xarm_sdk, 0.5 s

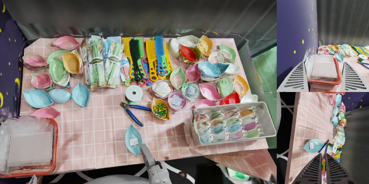R 415 -120 112, 80 13 -59, 58 11 81, 11. L 348 270 252, 92 0 -38, 0 -100 1, 119. Camera 314 -5 941, 36 -14 -92, -12 -99 10
right.set_servo_cartesian([414.8, -119.6, 111.8, 126.0, 0.5, 99.7])
right.set_gripper_position(77)
left.set_servo_cartesian([348.1, 269.6, 252.2, 178.9, -67.4, 1.2])
left.set_gripper_position(843)

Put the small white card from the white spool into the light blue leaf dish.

finish()
